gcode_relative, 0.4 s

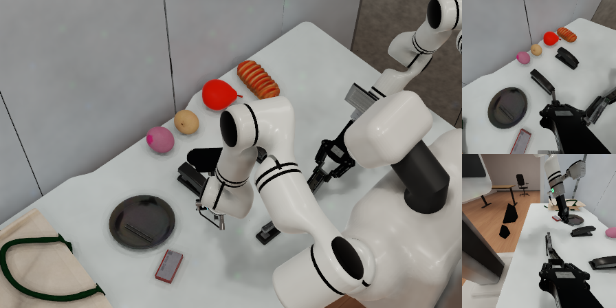R 287 -142 89, 1 76 -65, 100 -1 0, 28. L 394 92 76, 39 -27 -88, -63 -77 -4, 8. Camera -230 621 1426, 43 -39 -82, -68 -74 0

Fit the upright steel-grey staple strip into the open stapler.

T1 G91 G1 X0.0 Y0.0 Z0.0 A0.0 B0.0 C0.0 S24.4
T2 G91 G1 X-29.9 Y-27.2 Z6.4 A0.1 B1.1 C-15.9 S0.0
